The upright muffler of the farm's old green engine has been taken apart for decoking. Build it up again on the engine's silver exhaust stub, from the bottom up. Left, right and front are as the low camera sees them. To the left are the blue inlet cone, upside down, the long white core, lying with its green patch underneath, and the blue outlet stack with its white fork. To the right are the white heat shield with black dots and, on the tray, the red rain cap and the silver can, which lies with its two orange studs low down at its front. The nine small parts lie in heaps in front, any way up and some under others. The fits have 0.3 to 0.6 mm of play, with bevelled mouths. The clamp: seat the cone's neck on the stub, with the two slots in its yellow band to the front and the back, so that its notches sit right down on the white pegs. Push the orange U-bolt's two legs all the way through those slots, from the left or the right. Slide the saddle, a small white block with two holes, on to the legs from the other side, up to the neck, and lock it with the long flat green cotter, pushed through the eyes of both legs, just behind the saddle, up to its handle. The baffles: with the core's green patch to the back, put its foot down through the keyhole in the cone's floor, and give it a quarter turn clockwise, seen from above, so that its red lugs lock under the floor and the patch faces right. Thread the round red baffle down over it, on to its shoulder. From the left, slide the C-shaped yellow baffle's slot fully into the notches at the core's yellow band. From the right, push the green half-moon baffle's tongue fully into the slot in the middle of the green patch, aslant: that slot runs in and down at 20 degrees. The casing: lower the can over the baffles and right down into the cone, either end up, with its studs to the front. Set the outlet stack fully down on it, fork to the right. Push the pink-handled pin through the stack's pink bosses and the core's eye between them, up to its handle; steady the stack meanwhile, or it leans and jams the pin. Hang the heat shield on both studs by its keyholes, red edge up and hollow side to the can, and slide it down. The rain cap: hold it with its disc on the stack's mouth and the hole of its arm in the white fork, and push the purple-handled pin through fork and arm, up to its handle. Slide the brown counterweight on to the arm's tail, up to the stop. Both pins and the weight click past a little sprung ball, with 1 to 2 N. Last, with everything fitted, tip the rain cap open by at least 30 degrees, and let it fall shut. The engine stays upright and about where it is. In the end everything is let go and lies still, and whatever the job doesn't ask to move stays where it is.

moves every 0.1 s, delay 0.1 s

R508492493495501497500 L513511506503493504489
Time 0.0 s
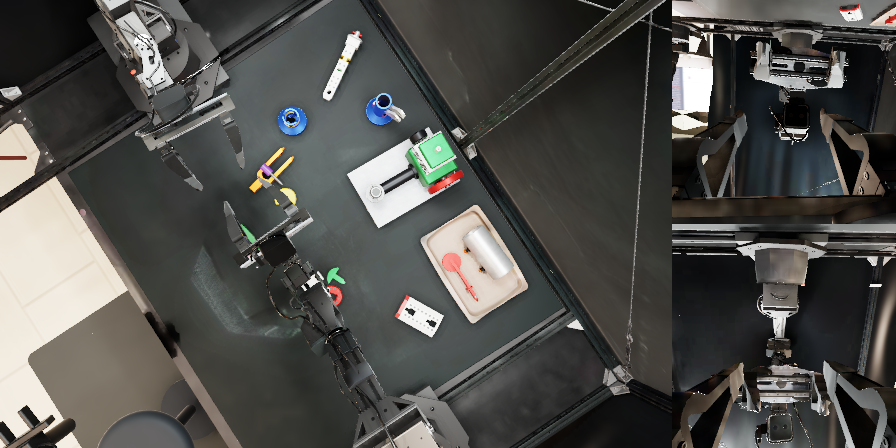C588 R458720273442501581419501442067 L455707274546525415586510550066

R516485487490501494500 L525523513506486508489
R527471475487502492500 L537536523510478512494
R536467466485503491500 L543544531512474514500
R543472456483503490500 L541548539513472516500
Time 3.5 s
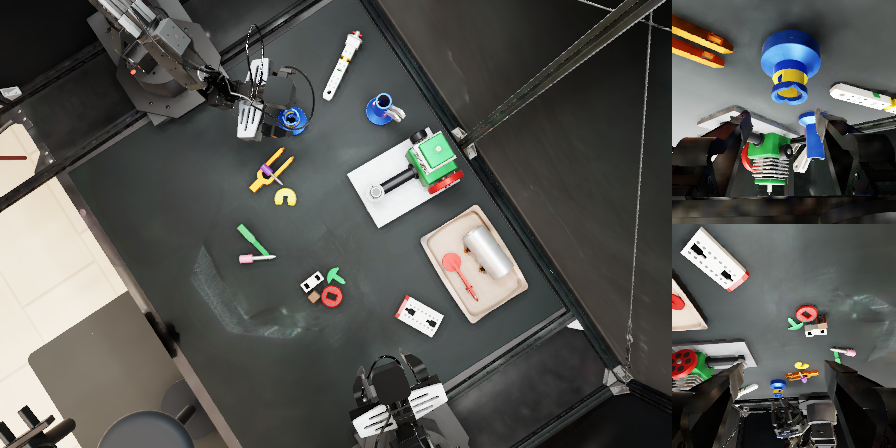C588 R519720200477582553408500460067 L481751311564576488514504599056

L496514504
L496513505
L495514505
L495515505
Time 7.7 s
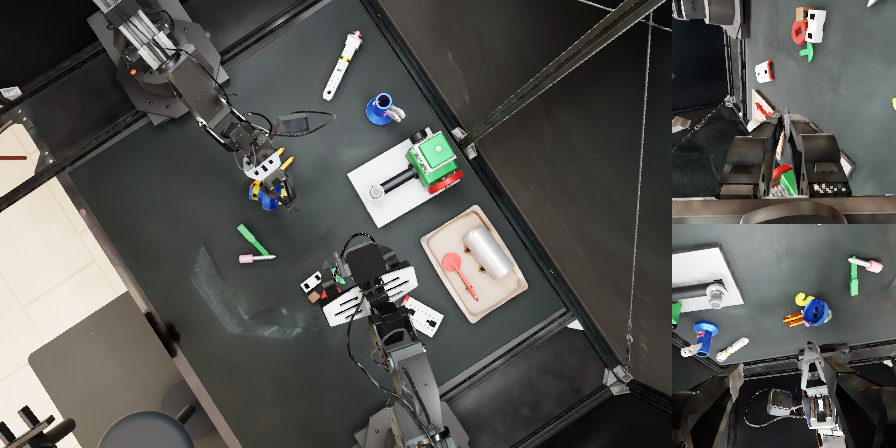C588 R504711245466574558409490459067 L485729261558550436459586530000

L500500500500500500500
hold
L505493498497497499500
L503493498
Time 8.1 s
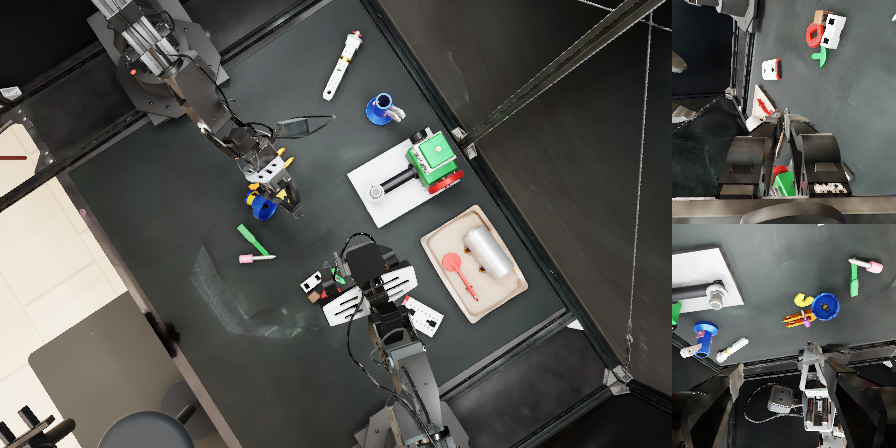C588 R504711245466574558410490459067 L486729260560550437454586524000

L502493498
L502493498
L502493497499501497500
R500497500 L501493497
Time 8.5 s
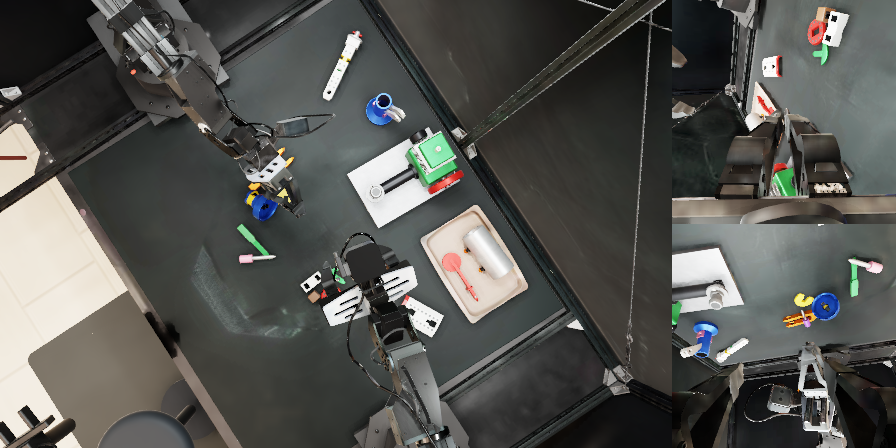C588 R504711245466574558410490459067 L487729260560549437455586524000

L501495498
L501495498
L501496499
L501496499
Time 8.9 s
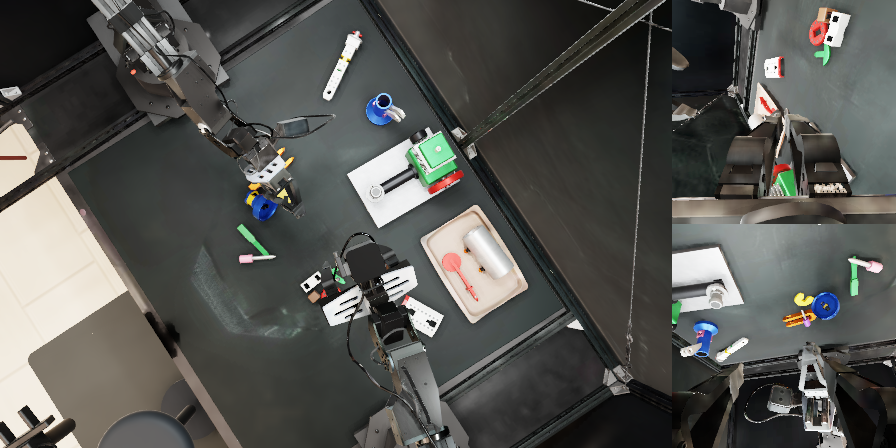C588 R504711245466574558410490458067 L487728260560548437456586524000

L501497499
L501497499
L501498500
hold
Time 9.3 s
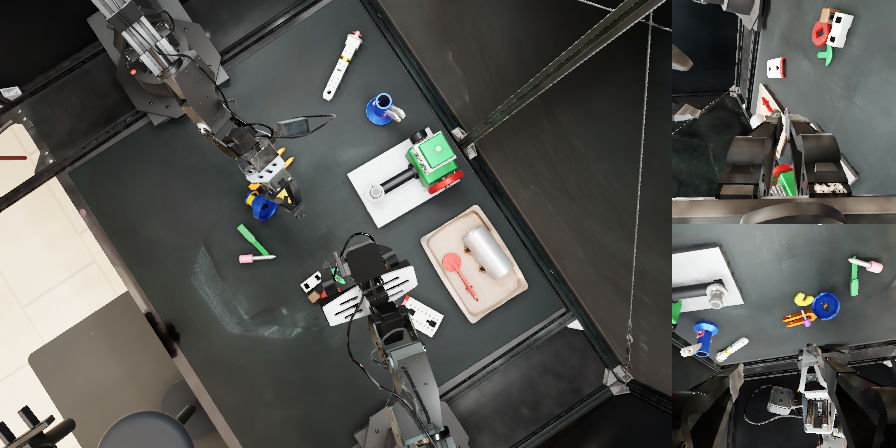C588 R504711245466574558410490458067 L487727260561548436456587524000

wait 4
R487509510499495499500 L490497502507509496540
R475515520497490498500 L480493504515517492540
R461530529495485496500 L471489511522525487534
R452538532494482496500 L467488516527529483515
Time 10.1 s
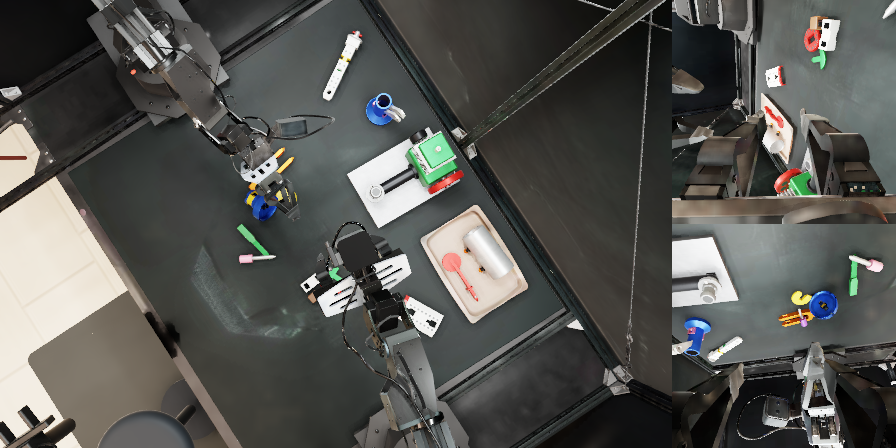C588 R500713250463575554412491453067 L482725260555551434466586538035

R448545531494481496500 L465488522528532481500
R448549529494482497500 L465489526528533482500
R449551524495482497500 L467492531528531483500
R450554520495482498500 L471493537529530482500
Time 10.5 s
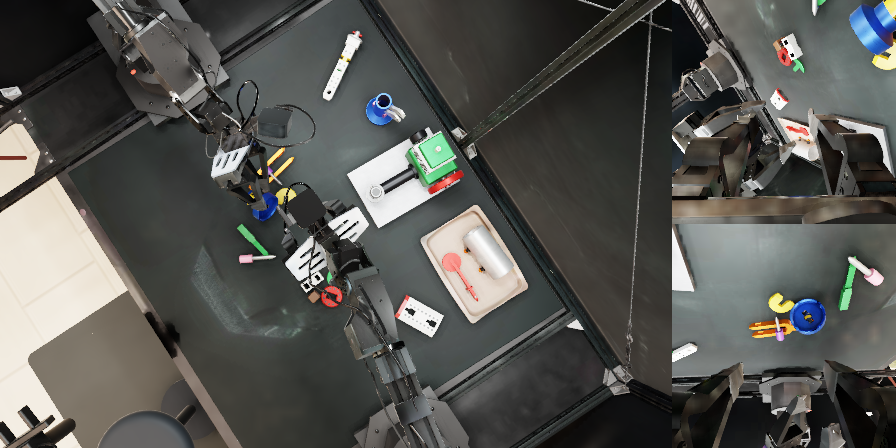C588 R482731262456581539425491434067 L467721270541564435515566574044

R453553515495483499500 L475494544530530481500
R456551511496485499500 L476494549530529481500
R468538505497489500500 L480495551529527483500
R477525502498492500500 L483496551528525484500
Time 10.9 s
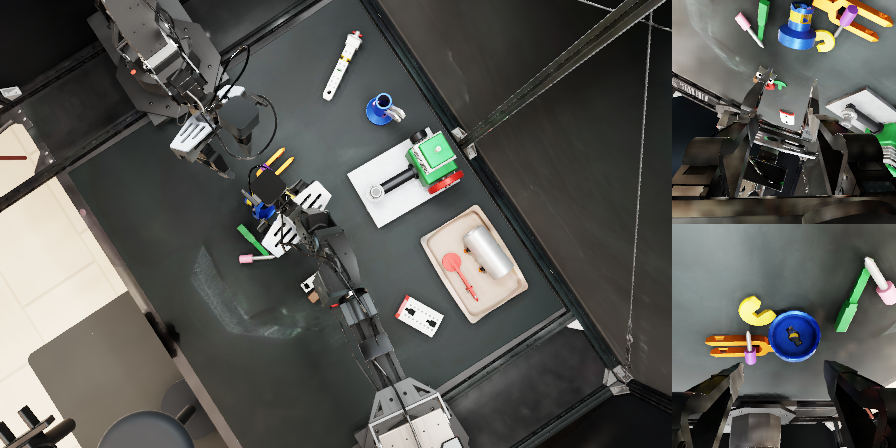C588 R468749267452584526438489422067 L458719286536576446558527577044

R487510500499495500500 L489498539521517490500
R492503499 L493499527515510494500
R495500498 L498500513508504498500
R495500496 L500501505503501500500
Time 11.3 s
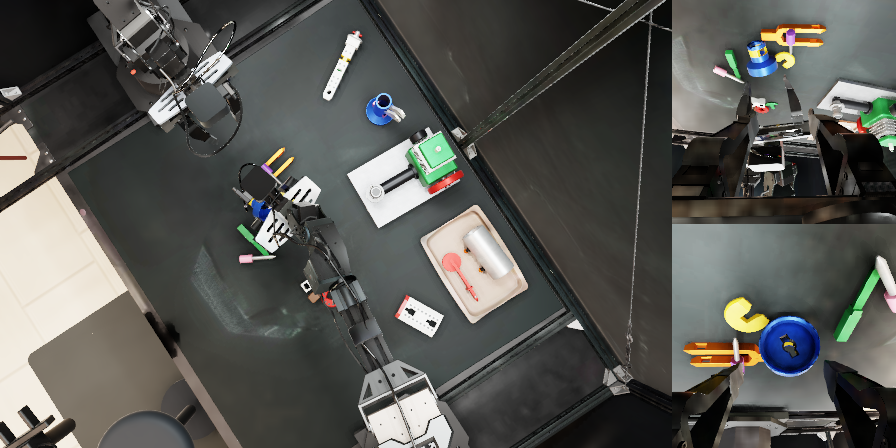C588 R466752268451584524440488421067 L454718298537581456572505569044

R495499496
R495499496 L501502499
R496500497 L501503499
R497500498 L500503499
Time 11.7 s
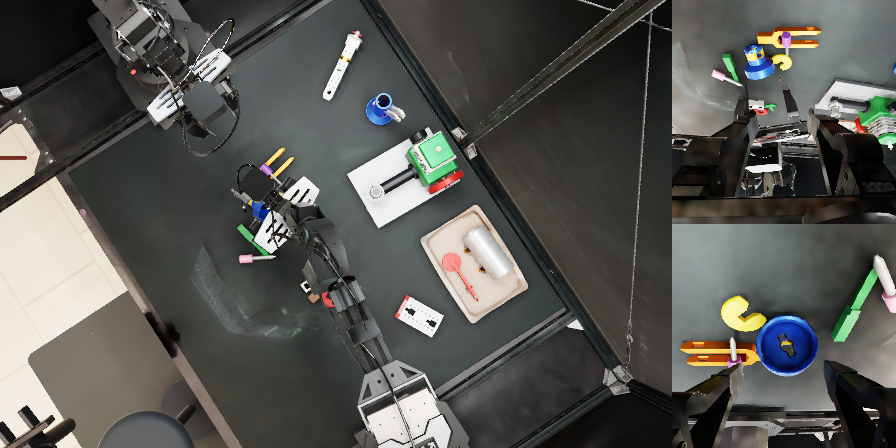C588 R465752268451584524441488420067 L454717298538581456573504569044

L501503499
hold
hold
hold
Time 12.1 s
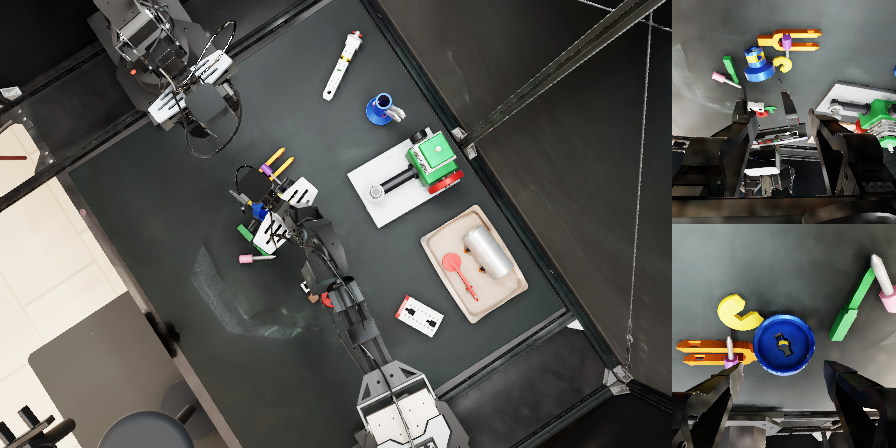C588 R465752267451584524441488420067 L454718298537582456572505569044

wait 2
R499507500500501500500
R498514501
R498514499
R498516498
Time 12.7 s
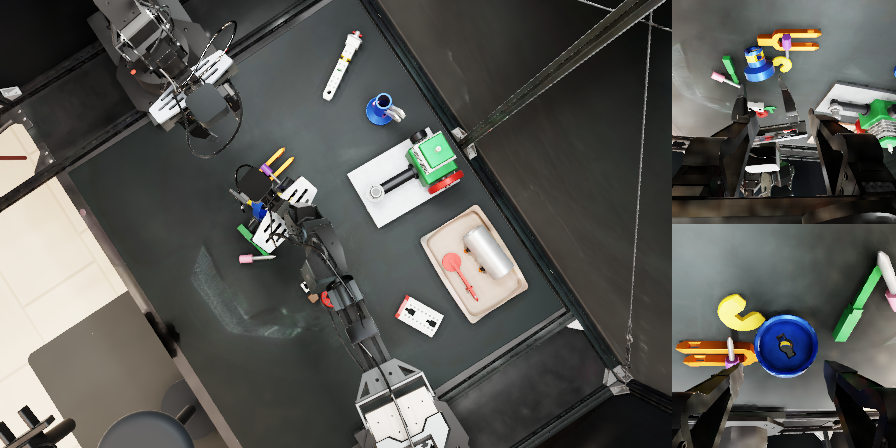C588 R464754268451583525441489420067 L454718298537582456572505569044

R499516498
R499516498499501499500
R500513498
R500512497
